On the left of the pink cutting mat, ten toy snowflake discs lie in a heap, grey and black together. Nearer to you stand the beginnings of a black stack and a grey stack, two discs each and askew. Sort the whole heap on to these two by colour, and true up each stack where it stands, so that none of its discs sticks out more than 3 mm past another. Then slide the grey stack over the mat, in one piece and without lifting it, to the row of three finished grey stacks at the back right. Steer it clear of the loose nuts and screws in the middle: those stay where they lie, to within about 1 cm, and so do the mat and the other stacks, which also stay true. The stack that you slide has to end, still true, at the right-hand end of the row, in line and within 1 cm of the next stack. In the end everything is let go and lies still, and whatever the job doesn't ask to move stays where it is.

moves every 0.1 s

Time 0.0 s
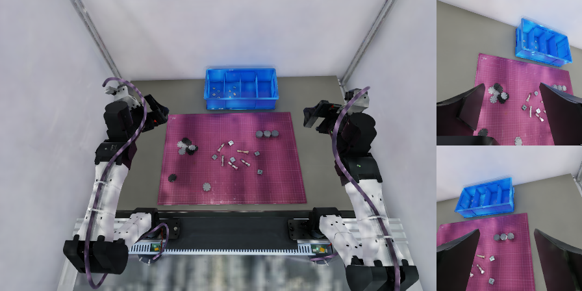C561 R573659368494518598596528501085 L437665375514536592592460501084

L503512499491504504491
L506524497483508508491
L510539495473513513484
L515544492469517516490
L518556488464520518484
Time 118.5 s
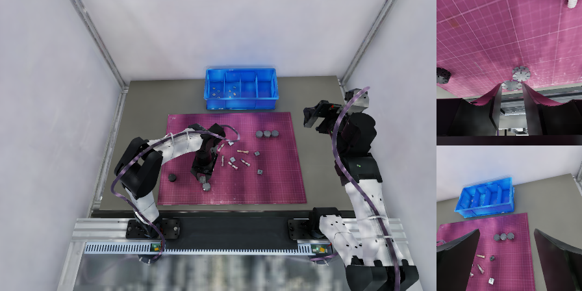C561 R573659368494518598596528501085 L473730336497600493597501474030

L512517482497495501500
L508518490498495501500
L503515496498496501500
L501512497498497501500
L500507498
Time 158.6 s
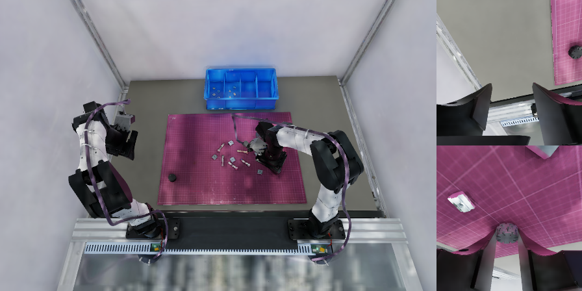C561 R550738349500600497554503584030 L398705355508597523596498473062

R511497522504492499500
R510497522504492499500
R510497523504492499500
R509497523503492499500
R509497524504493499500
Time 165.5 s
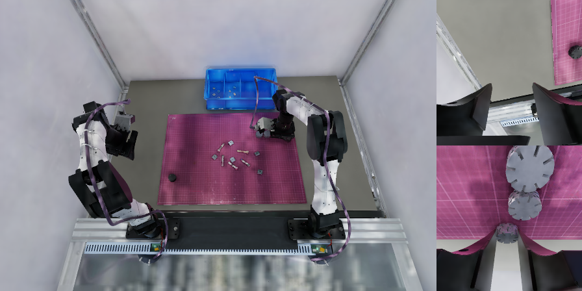C561 R566738388501600498503502600030 L398705355508597523596498473062

R506499513501495501500
R505499511501497501500
R503499509
R503499508
R503499508
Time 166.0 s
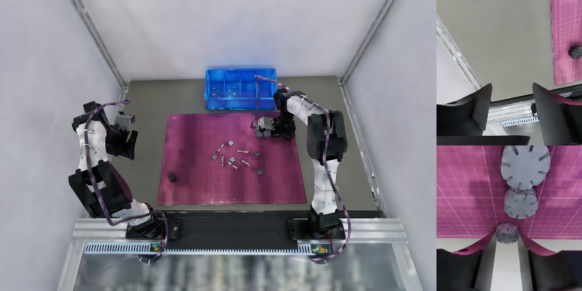C561 R567738389501600498501502600030 L398705355508597523596498473062

R503499508
R502499507
R501500504
R500499502
hold
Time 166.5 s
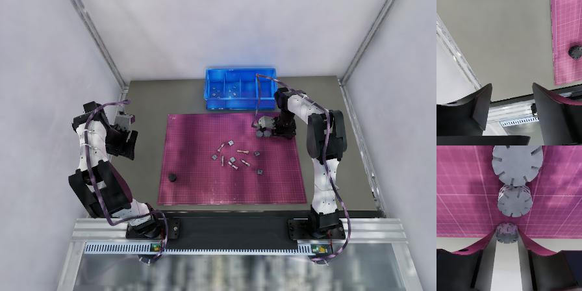C561 R568738390501600498500502600030 L398705355508597523596498473062

hold
hold
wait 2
R497500501
R494500502500499500500
R492499503
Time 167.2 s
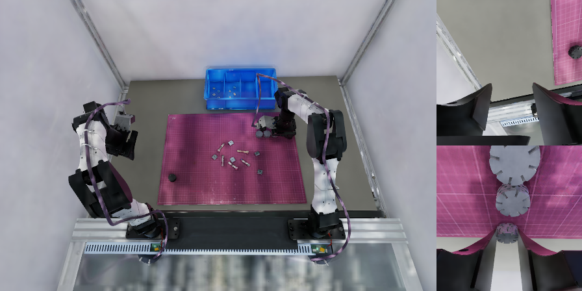C561 R568738391500600498499502600030 L398705355508597523596498473062

R490500503
R489500502
R488500500
R489500500
R489500499
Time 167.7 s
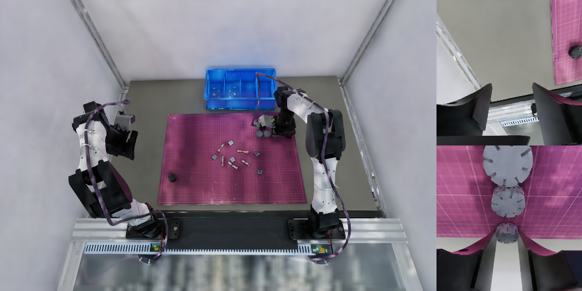C561 R567738392501600498499502600030 L398705355508597523596498473062

R490500499
R490500499
R490500499
R490499499
R491500499
R493499499
R496500498
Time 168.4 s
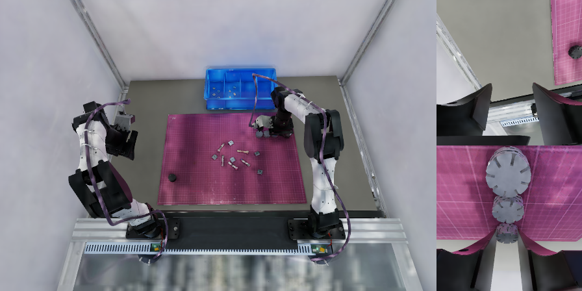C561 R565738392501600499498501600030 L398705355508597523596498473062

R499500498
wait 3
R499499500
R499500502
R497500504
R496499506
